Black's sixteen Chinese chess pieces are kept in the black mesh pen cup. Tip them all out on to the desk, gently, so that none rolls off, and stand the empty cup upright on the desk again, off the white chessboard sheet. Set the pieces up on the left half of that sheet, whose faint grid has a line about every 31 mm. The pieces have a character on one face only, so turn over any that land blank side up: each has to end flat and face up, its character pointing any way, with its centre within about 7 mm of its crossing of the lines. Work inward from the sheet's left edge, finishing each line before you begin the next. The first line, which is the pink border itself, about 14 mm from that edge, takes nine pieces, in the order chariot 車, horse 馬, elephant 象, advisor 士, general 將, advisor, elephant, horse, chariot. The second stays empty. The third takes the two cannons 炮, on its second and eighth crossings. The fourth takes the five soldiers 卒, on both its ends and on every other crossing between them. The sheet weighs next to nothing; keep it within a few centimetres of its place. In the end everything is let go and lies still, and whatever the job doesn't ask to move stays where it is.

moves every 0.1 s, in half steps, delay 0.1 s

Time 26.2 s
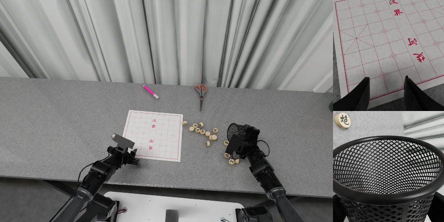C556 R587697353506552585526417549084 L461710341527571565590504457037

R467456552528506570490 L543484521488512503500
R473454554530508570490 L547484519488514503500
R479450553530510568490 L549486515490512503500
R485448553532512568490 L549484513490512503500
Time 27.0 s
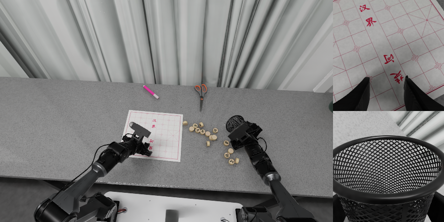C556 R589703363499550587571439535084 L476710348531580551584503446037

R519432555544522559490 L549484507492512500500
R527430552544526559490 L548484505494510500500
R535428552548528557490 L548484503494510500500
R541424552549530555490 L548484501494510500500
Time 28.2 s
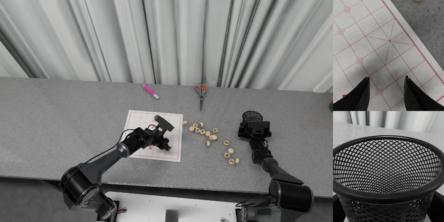C556 R607712375513540591599487492084 L498713353534586538574501432037

R535402522549518513490 L511472489
R533404520549518513490 L509472491500504498500
R533404520549518511490 L509472491
R535402520549518511490 L509472489
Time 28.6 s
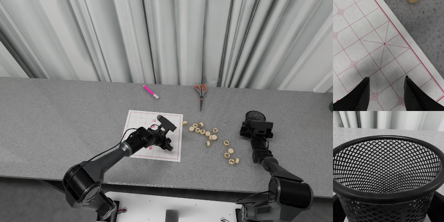C556 R610713375516539591599492486084 L500714353534587537573501431037

R531402518547516509490 L507470488
R525400517547514507490 L503468490
R519398517546512503490 L499468490
R519398517546510503490 L497470490
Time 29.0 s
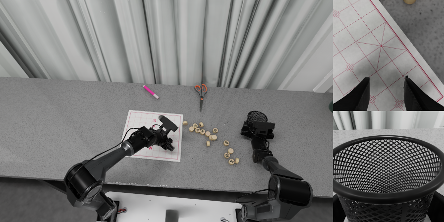C556 R612713375518538591598496482084 L502714353534587536572500431037

R517400517544510501490 L497470490
R517400517544510501490 L497470490
R515408513540508502490 L498472492
R509422509534506498490 L498476494
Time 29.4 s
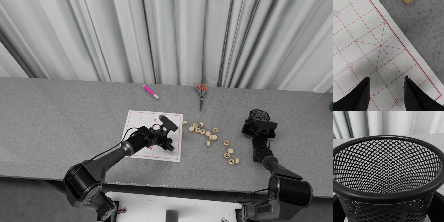C556 R613710377521533592598499479084 L502713353534587536572500431037

R504438508526502496490 L500486496
R502456506520502497490 L500494498
R498472504512500497490
R498484502508498498490
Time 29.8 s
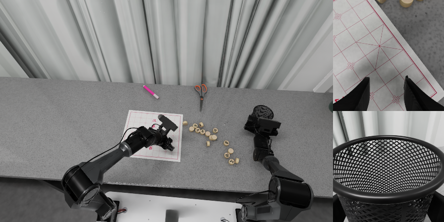C556 R615703378523523595597501476084 L502710352535586536572500431037

R496492500
R498496500
hold
hold
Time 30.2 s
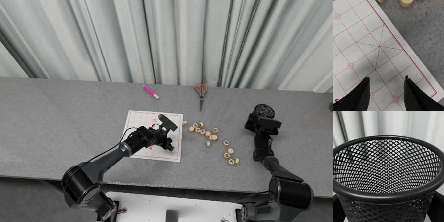C556 R615701378523520595597501476084 L502710352535586536572500431037

hold
R500512502
R502536504
R502566504
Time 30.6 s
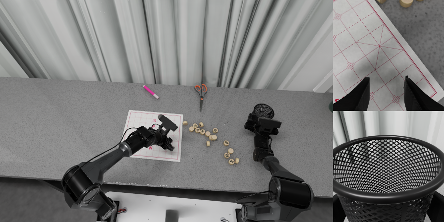C556 R614701378522519596597501477084 L502710352535586536572500431037

R502594502
R500598496
R498574494
R496544494
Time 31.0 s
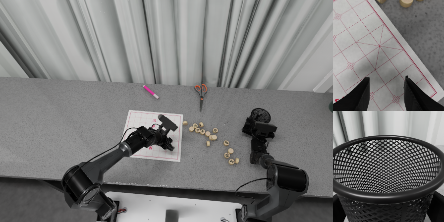C556 R615712379523519596597501477084 L502710352535586536572500431037

R496524496
R496516496
R496518494
R496518494
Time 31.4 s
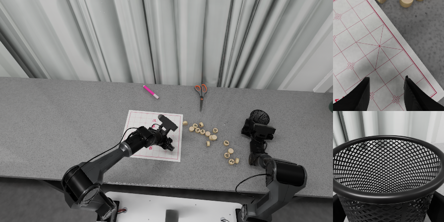C556 R615714379523517596597501477084 L502710352535586536572500431037

R496518494
R498516496
R500510498
R500504500
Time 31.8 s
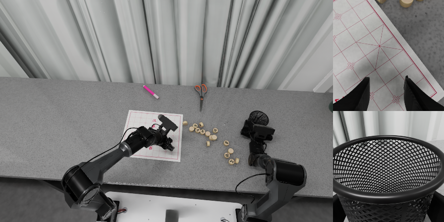C556 R614716378522519596597501477084 L502710352535586536572500431037

hold
hold
R500502500500500500517
R500502500500500500517
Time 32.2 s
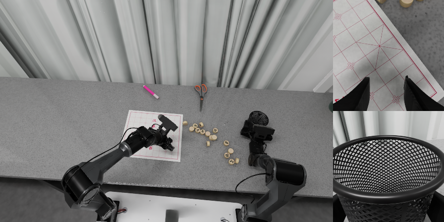C556 R614716378522519595597501477085 L502710352535586536572500431037

R500500500500500500513
hold
hold
hold
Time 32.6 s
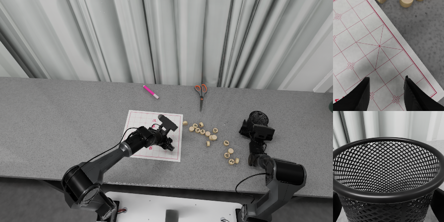C556 R614716378522519596597501477099 L502710352535586536572500431037

hold
R494492472494500500500
R487480445490500503500
R487480449492500502500
R489478449486500503500
R489482449482500503500
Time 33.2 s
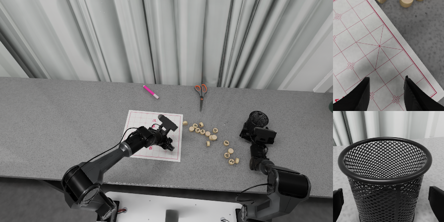C556 R613713371522523595597501477099 L502710352535586536572500431037

R489484449478502503500
R491492458482502503500
R494498464482502503460
R494502468484500503460
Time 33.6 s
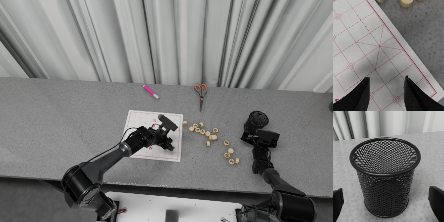C556 R611709364522531593597501477092 L502710352535586536572500431037

R494504472484500503460
R497506476486500503471
R497506480486500503484
R497504482486500503495
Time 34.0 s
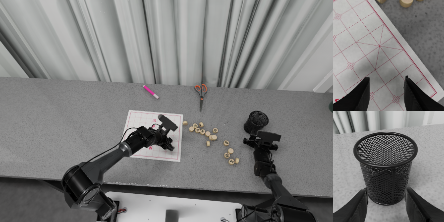C556 R610708360521537591597502477040 L502710352535586536572500431037

R499504482488500501500
R499500486490500501500
R502498494494502500500
R504500498
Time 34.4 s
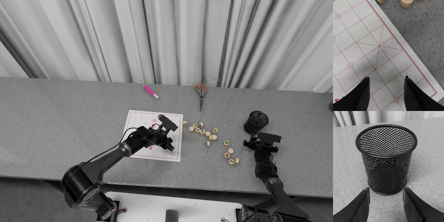C556 R609708357520542589597502477038 L502710352535586536572500431037

R504500502
R502500504
R502500504
R502498504
